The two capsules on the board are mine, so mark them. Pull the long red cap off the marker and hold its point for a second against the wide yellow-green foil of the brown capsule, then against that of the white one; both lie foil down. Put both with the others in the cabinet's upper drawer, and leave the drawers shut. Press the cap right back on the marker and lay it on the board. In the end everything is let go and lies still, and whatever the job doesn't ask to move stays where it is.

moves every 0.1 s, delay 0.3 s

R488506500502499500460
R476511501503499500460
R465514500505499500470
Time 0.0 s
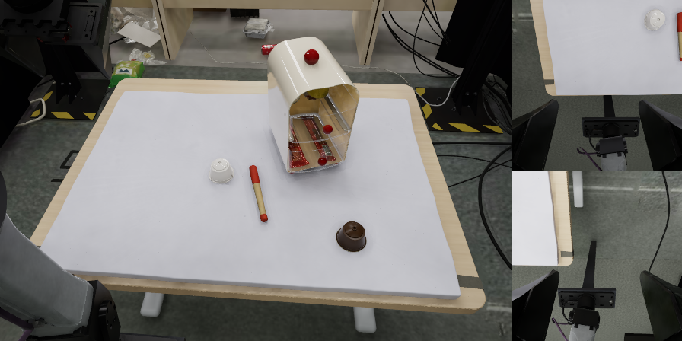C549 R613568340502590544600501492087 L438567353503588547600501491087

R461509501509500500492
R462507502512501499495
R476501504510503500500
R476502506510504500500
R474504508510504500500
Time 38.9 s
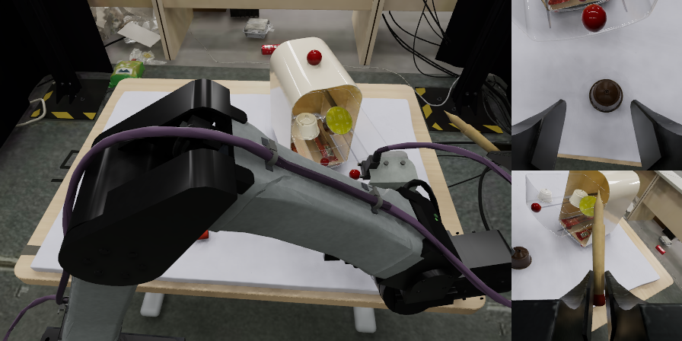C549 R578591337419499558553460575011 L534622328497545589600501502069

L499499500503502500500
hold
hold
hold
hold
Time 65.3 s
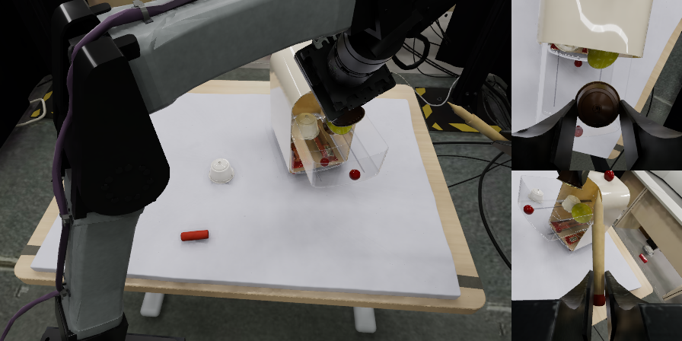C549 R578588338418497558551451571011 L529589358495575566589474537044

R499507499494500503490 L481490512508495508490
R499505499496500502490 L482491512507495508490
R499504499497500501490 L483491512507495507490
R499503500 L485491511506496506490
L487494509505496505490
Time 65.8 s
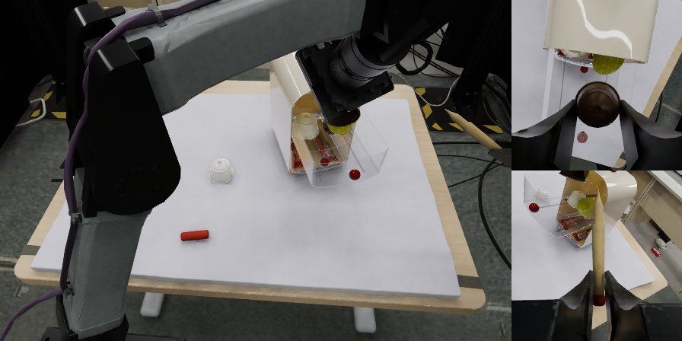C549 R578590337419499558553458574011 L528589359491573567590477537044

L491496507504497504490
R500498500 L495498505503498503490
R500498500 L497499503
R500498501 L499500502
R500498500
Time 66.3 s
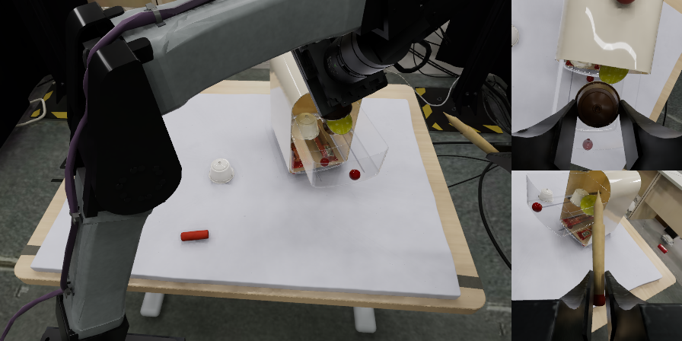C549 R578591337419500558554462575011 L525587361485569571590480538044

R501498500
R501498500
hold
hold
hold
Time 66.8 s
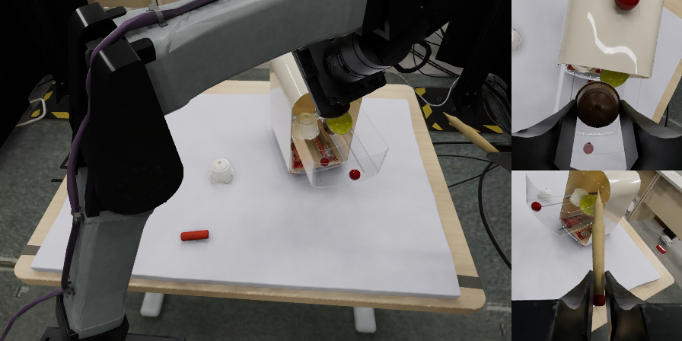C549 R578591337419500558553461575011 L524586362484568571590480539044

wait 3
L499510500498500502490
L497520501496500505490
L497531501494500507490
L497538500493500509490
L498532499494500508490
L499529498495501507490
L499525497495501506490
L498524497495501505490
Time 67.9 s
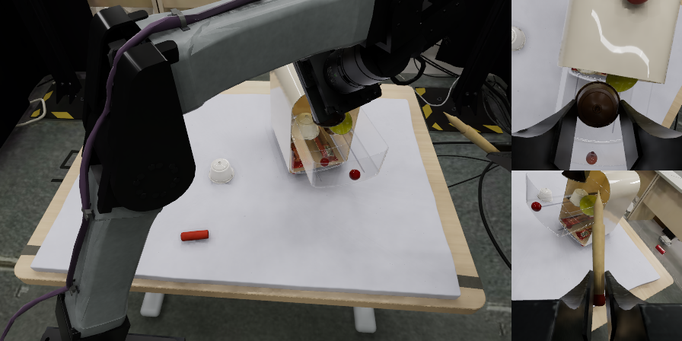C549 R578591337419500558553460575011 L524595363479570568591488540044

L499523498495501505490
L499521497496501505490
L499519497496501504490
L499518497496501504490
L499517497496501504490
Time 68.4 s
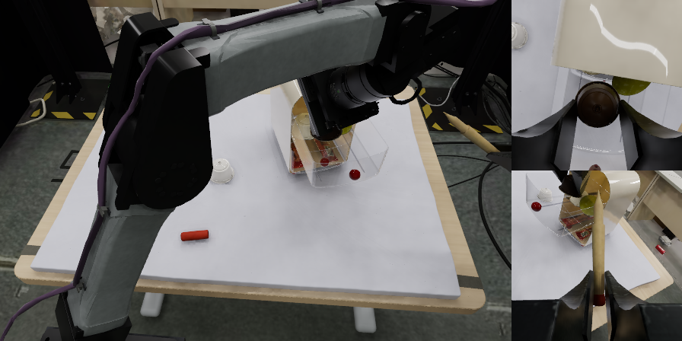C549 R578591337419500558553460575011 L524601363475571566591494541044

L499519497496501504490
L499517497496501504490
L499513497497501503490
L499510497497501502490
L498508497
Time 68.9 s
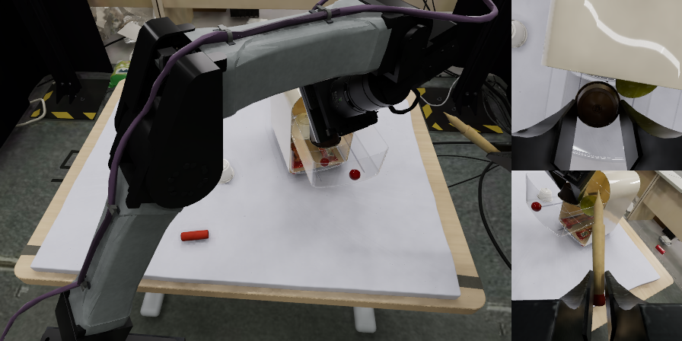C549 R578591337419500558553460575011 L524605363473571565591498541044

L498507497
L498507497
L499506497
L500505497
L501503498
L501503498
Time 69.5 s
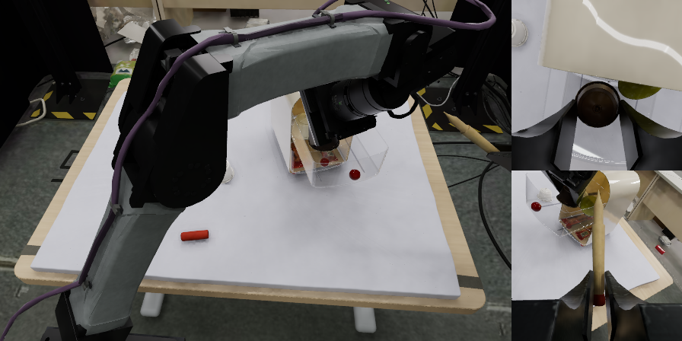C549 R578591337419500558553460575011 L524606363472571564591500541044

L501501499
hold
hold
hold
hold
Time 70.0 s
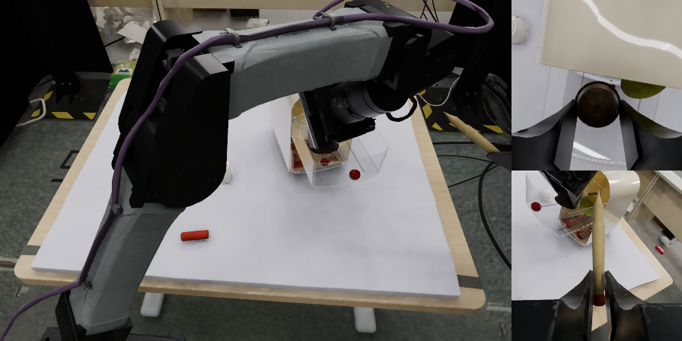C549 R578591337419500558553460575011 L524607362472572563591500541044

L500499500501500500514
L500499500501500500509
L500499500501500500506
L500498500
L500498500
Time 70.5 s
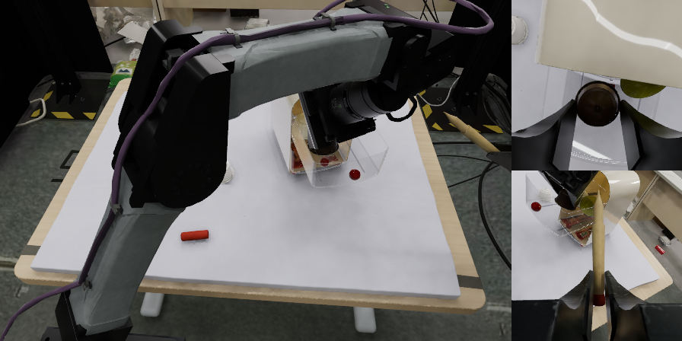C549 R578591337419500558553460575011 L524608362472572563591501540054

L500498500
L500497500
L500486500502500497500
L500475500504500495500
L501461499507500491500
L502447498509500486500
L488445495507501485500
L475451492504502486500
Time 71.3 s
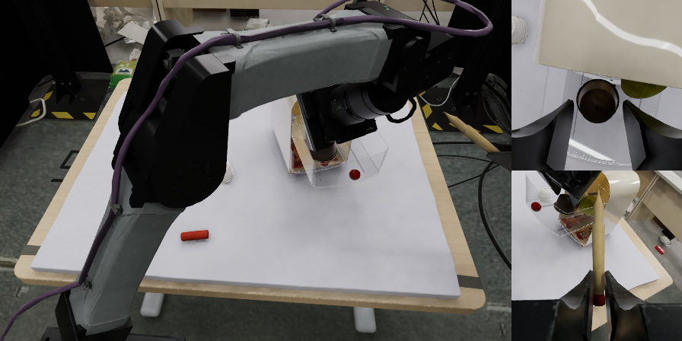C549 R578591337419500558553460575011 L524607362472572563591500540053

L473466490501503490500
L470480493496504493500
L469492493493505495500
L465498491491506497500
L464501493490506496518
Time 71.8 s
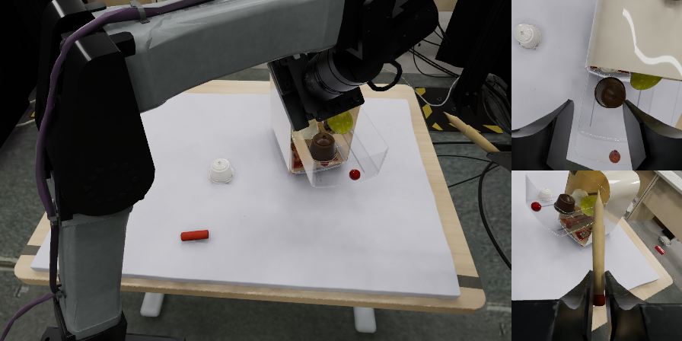C549 R578591337419500558553460575011 L513593359481573566591488539053

L466502496490507495518
L468505498490507495511
L473512503490508496500
L478517508491509496500
L481520511492509495500
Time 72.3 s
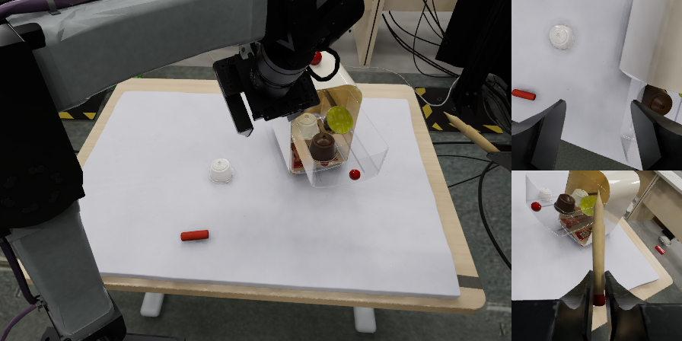C549 R578591337419500558553460575011 L496597358481581555592495539070

L485523515493509495500
L489523518494508494500
L493524521495508494500
L499519516496507495500
L500522515495507496500
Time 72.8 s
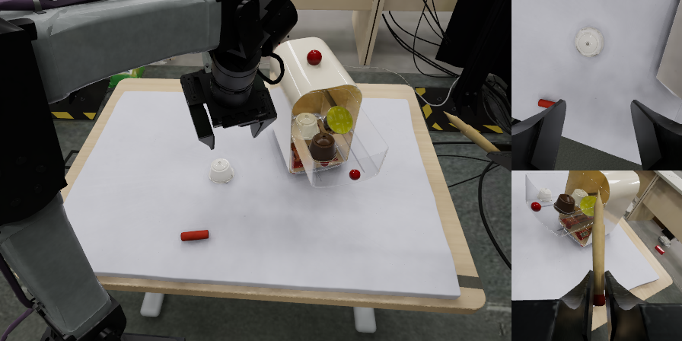C549 R578591337419500558553460574011 L484607362483588544594501535070

L501521514496506496500
L498521514496505497500
L498520513496504497500
L500517511497504497500
L502514509497504497500
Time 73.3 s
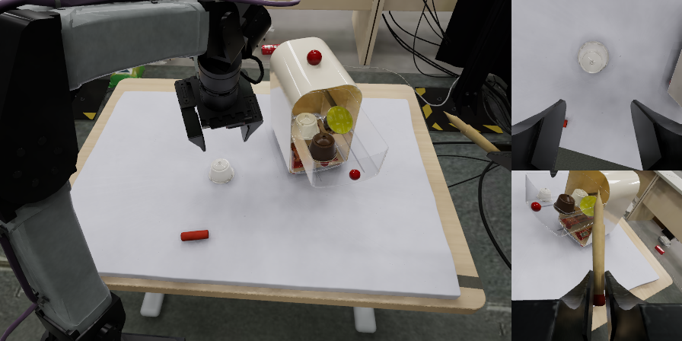C549 R578591337419500558553460574011 L479616368485591540595502530070

L502512508498503497500
L502511507498503497500
L502510507498503496500
L501510506497502496500
L501511506497502497500
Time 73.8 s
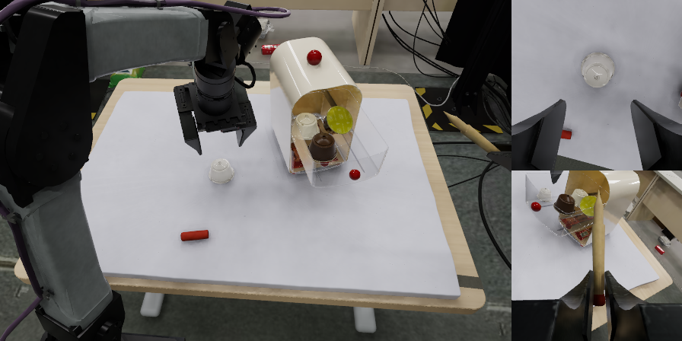C549 R578591337419500558553460574011 L478620371486592538596503528070

L503509505498502497500
L505506504499502497500
L505503504500502496500
L505503503499501497500
L505503502499501497500
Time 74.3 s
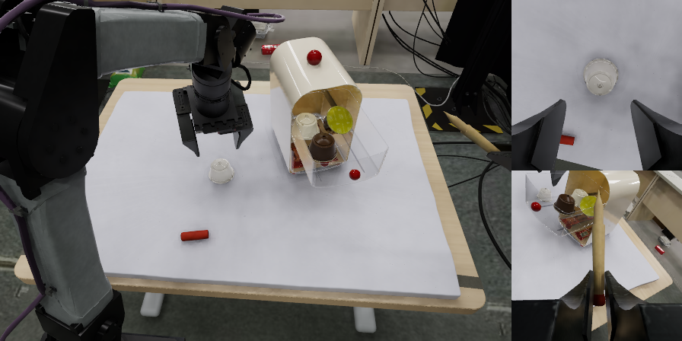C549 R578591337419500558553460574011 L477622372486592536596504527070

L505503502499501497500
L504502502499501497500
L503501502
L502500502
L502499502
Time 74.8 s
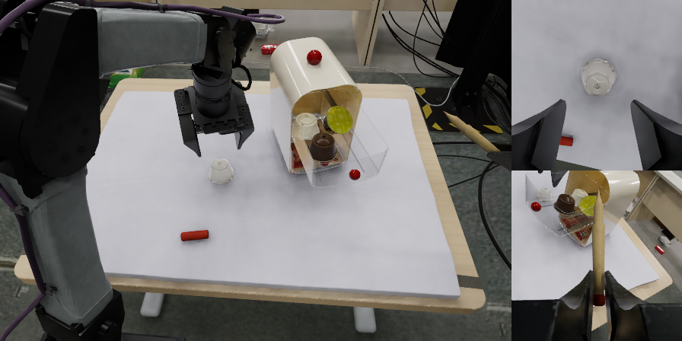C549 R578591337419500558553460574011 L477623372488593535597502526070

L501498502
L500498502
L500498502
L500498502
L500498502
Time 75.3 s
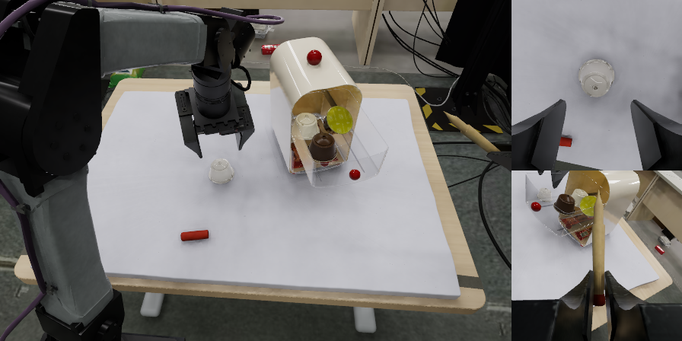C549 R578591337419500558553460574011 L478623372489593535597502526070

L500498502
L501498502
L501498502
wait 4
L499510499
L497519498
L497519498
L496525494
L496524495
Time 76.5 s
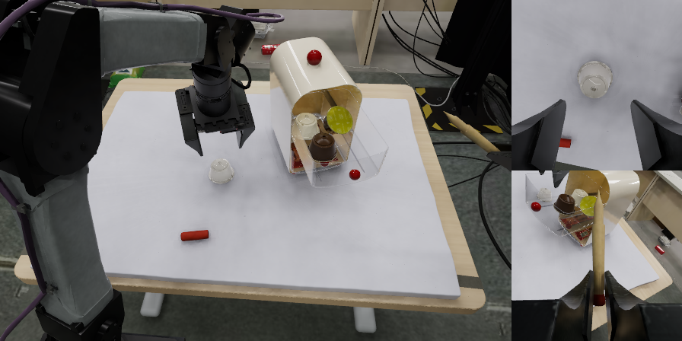C549 R578591337419500558553460574011 L478624374490593536597500526070

L497525494
L497522495
L497519495
L497517495
L496517494
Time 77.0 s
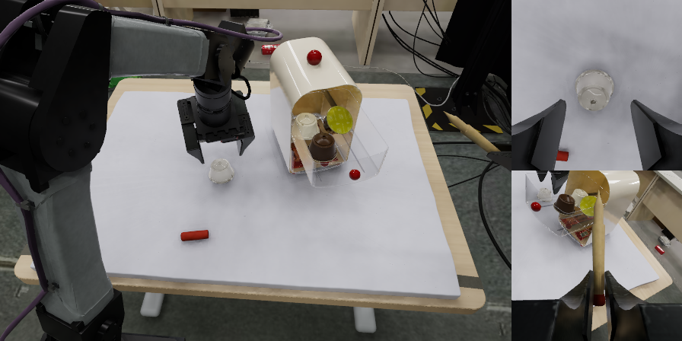C549 R578591337419500558553460574011 L478630373490593536597501526070

L496518493
L496519493
L496516492
L496512492
L496510492
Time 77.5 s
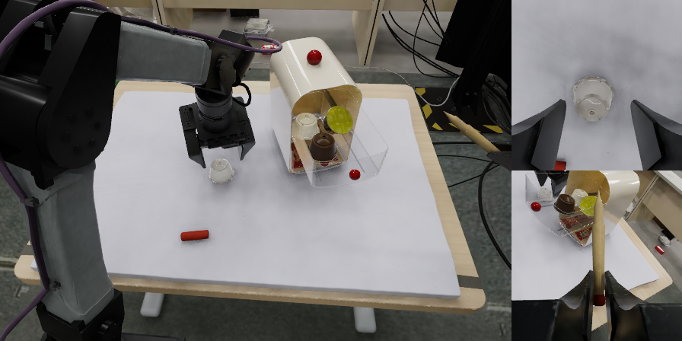C549 R578591337419500558553460574011 L478634374490592537597500526070

L496509492
L496509492
L496509491
L496507492
L498504496
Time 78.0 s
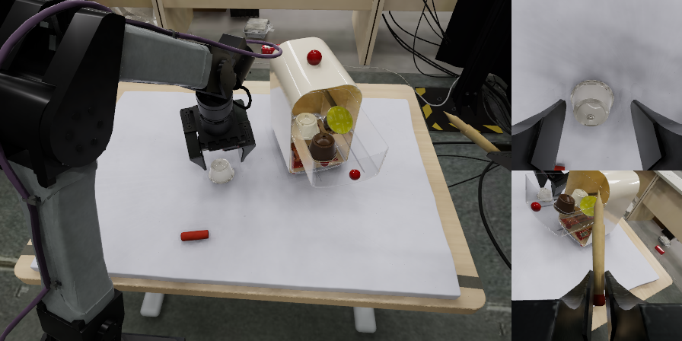C549 R578591337419500558553460574011 L478635374490593537597500526070

L499501499
hold
hold
L500500500500500500461
L500500500500500500461
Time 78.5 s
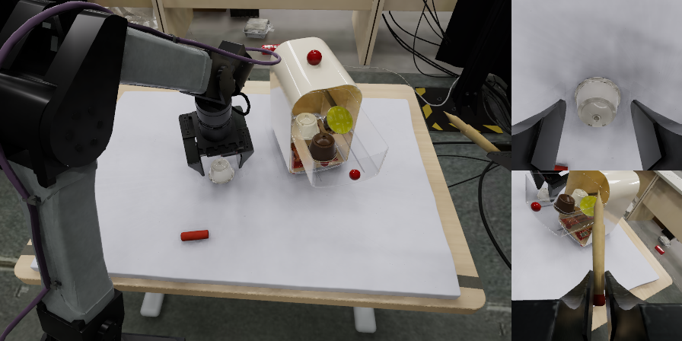C549 R578591337419500558553460574011 L477637372489593535597501526070

L500500500500500500477
L500500500500500500490
L500500500500500500490
L500500500500500500490
L500487500
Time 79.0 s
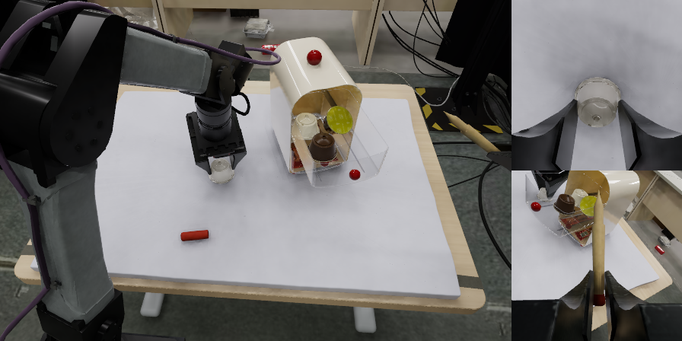C549 R578591337419500558553460574011 L477637372489593535597501526042

L500474499
L505461497499500496490
L511448497499500492490
L515440495499499489490
L518437490498499486490
L521438486497499484490
L522440482495498483490
L517453483495498486490
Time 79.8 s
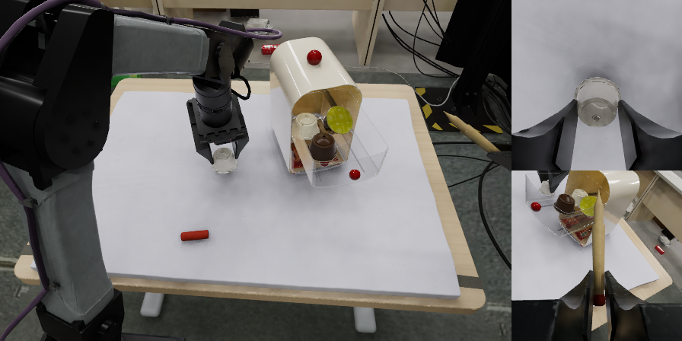C549 R578591337419500558553460574011 L481625373496594533597495524042

L518452483495498485490
L519450482495497484490
L523442482495497482490
L519449485497497485490
L520449482496498484490
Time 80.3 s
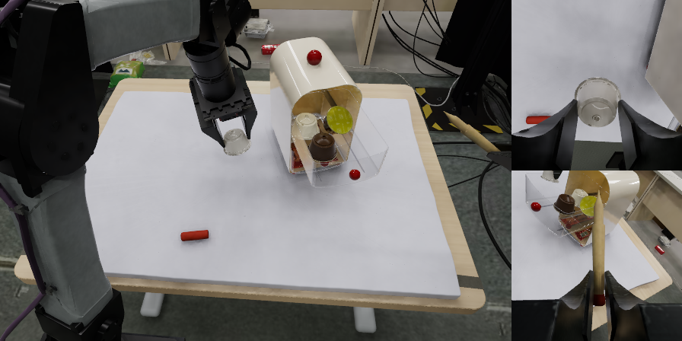C549 R578591337419500558553460574011 L488611369513596525595480525042

L521448480495498483490
L525442480495498481490
L520451483496498484490
R492500503 L522453481495498484490
R485499505 L525453479493499483490
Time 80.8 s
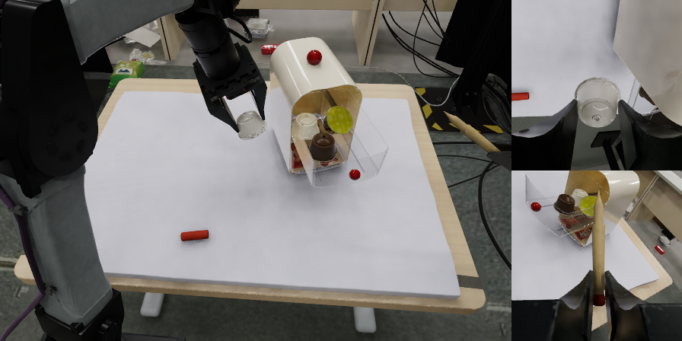C549 R578591337419500558553460574011 L495597367529593521590466527042

R480499507 L529448479493499481490
R472499511 L536450480493499479490
R467501515498504501490 L540458479491499478490
R468502517498505501490 L541464479490500479490
R473502519498507500490 L543472482490500481490
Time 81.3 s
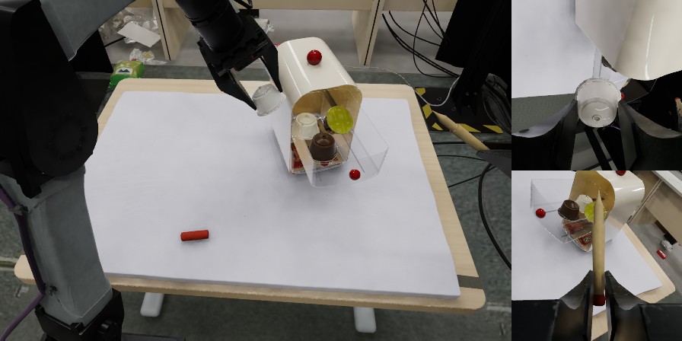C549 R572590338416499555550459576011 L502584364544588518583452530042

R479502520498508500490 L542477488493500482490
R482501518498507499490 L541482492494500484490
R486502516498507499490 L537485496496499485490
R489503514498506499490 L530489496496499488490
R491504512498505499490 L526492497496499490490
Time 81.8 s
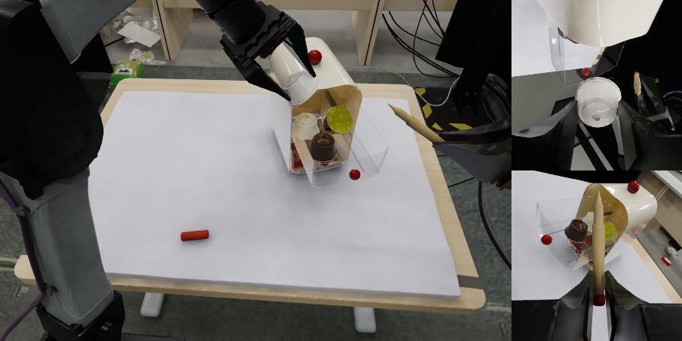C549 R557589342416499555550459576011 L516577359560579510572441536042

R492503510498504499490 L523492497497500491490
R493501508499503499490 L521493497497500491490
R492500507 L519495496497501492490
R492501506 L519494496497501492490
R492502506 L519493495497501493490
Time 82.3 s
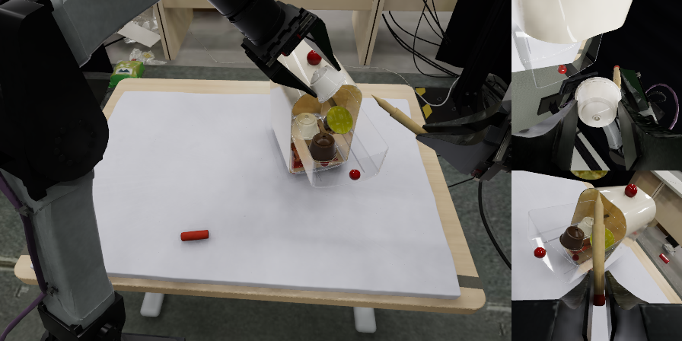C549 R554588345418499557553459575011 L522577359566575509567436538042

R494503505 L518493495498501493490
R496504505 L514494495498501494490
R497505504 L511494495498501495490
R497505503 L509493495498501496490
R497505502 L509492495498501496490
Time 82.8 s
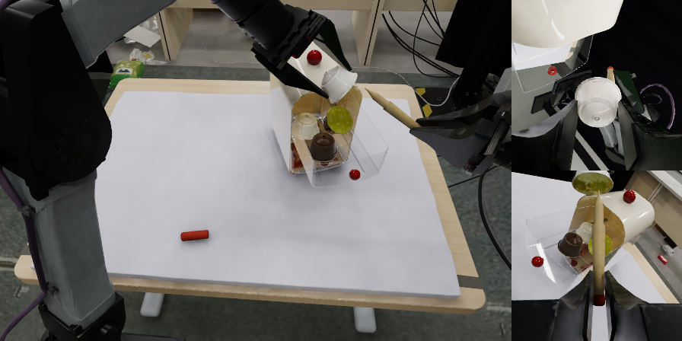C549 R552587346418499558553459574011 L525578359569572508565435539042

R497505502 L509492495499501496490
R498504502 L508493496499501496490
R499502502 L505495497500501497490
L502496499
L500498499
